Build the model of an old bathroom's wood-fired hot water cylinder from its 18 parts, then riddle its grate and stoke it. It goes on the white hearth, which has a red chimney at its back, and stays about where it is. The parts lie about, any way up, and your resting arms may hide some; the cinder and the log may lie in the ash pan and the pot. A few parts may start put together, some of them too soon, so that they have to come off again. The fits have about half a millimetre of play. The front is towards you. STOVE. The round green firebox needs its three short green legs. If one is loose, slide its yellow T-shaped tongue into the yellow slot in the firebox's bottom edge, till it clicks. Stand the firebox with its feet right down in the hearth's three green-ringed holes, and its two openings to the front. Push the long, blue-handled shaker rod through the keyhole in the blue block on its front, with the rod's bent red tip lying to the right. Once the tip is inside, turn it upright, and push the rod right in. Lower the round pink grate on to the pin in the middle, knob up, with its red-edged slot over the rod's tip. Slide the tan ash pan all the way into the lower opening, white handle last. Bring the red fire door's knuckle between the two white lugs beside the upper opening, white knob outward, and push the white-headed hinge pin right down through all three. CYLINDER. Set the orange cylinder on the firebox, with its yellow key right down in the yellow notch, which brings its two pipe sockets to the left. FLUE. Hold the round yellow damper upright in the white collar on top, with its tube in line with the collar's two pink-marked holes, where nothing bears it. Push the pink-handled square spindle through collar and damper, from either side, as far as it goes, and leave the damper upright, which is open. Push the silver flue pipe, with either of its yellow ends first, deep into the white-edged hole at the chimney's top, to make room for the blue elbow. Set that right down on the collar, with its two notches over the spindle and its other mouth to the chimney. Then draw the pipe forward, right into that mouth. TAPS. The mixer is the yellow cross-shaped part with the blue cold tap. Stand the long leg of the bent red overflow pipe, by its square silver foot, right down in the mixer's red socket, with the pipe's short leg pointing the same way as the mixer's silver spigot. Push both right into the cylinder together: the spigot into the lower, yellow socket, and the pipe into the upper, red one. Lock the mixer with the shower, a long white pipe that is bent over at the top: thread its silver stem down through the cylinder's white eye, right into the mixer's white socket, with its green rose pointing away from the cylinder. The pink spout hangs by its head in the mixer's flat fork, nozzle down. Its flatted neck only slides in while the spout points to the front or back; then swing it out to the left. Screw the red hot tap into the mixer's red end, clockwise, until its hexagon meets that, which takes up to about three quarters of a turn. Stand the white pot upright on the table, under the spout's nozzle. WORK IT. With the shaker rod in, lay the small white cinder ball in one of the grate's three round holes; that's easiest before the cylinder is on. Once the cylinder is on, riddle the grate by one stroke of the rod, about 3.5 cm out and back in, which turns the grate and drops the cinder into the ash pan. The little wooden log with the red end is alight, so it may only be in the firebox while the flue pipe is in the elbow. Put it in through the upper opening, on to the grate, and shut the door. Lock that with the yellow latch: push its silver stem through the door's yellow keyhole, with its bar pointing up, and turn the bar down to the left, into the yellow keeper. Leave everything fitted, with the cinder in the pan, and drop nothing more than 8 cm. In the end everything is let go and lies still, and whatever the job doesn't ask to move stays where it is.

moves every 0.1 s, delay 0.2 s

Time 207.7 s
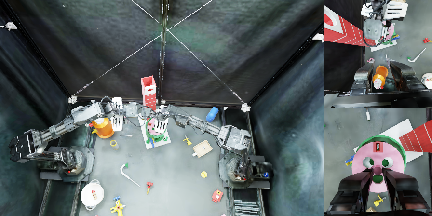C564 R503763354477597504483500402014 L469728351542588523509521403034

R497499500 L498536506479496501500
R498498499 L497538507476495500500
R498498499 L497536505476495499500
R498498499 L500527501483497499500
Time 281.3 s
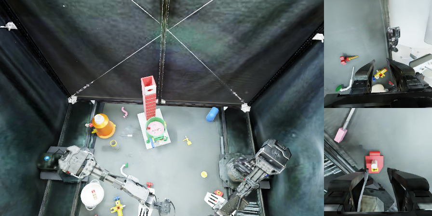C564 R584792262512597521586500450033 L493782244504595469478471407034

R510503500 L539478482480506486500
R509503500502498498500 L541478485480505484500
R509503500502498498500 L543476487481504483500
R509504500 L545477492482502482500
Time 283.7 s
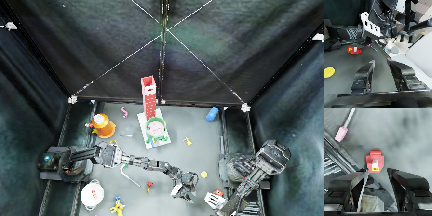C564 R585792262513597522587500450033 L554779259569531434445464425034

R507503500 L511508533502490496500
R507503500 L508508530501491498500
R506503500 L506508528502492498500
R507503500 L505509527502492499500
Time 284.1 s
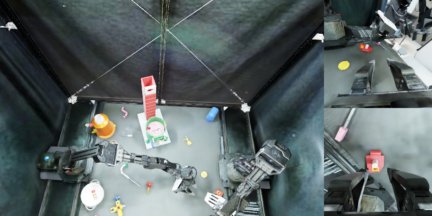C564 R585792262513597522587500450033 L557785268576530443451468419034

R507503500 L504507526502492499500
R507503500 L504504522502493499500
R507503500 L504503519501495499500
R507503500 L504501517501496499500
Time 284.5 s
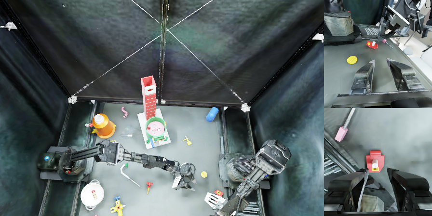C564 R585792262513597522587500450033 L558789275580532449457470415034

R507503500 L503501517501496499500
R507503500 L504499515501496498500
R507503500 L504494509501497498500
R507503500 L504490506
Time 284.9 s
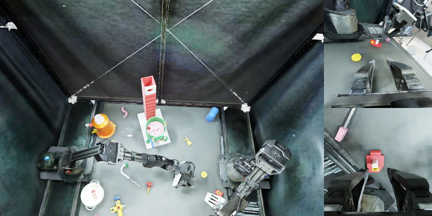C564 R585792262513597522587500450033 L558791278581532452460471413034

R507503500 L504488504500499497500
R507503500 L504487504500499497500
R507503500 L504487505
R507503500 L504488505
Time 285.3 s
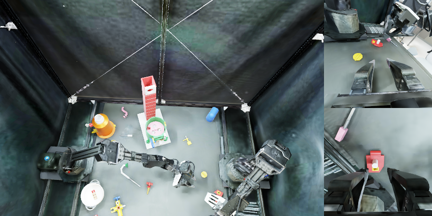C564 R585792262513597522587500450033 L558792278582533453461472412034

R507503500 L504487505
R507503500 L504487505
R507503500 L504487505
R507503500 L504488504
R507503500 L504488505
R507503500 L503489504
R507503500 L504488505
R507503500 L503489504
R507503500 L504488505
R507503500 L503489505
R507503500 L503489504
R506503500 L504488504
R506503500 L504488504
R507503500 L503489505
R507503500 L504488505
R507503500 L504488504
R507503500 L503489504
R509511504 L503489504
R511519508 L503489504
R511517507 L503489505
R509516505 L504488504
R509517506 L503488503
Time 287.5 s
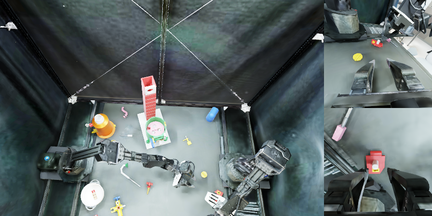C564 R586795263513597522587499450033 L558792278582532453461472412034

R509517505 L503490503
R509514505 L503490504
R508512504 L503490503
R507511504 L503490503
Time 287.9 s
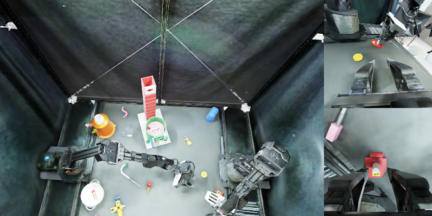C564 R587799264513597522587499450033 L559791278582532453461472412034

R507511504 L503490503
R507510504 L503490503
R506506503 L503490504
R505503501 L503490503
